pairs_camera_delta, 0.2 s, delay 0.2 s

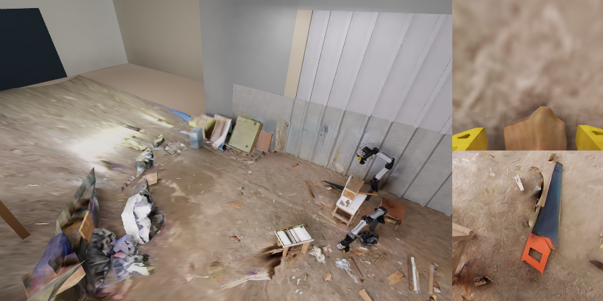R 1761 145 2875, -42 62 67, 40 -53 75, 94. L 1321 1127 2472, -14 84 53, -36 -54 76, 52. Camera 2089, 0 -81 -58

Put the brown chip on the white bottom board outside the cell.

R: position x=+0 y=+0 z=+0 grip=+1 | L: position x=+2 y=+3 z=+4 rotation rx=+0.3 ry=+0.1 rz=-0.9 grip=-3
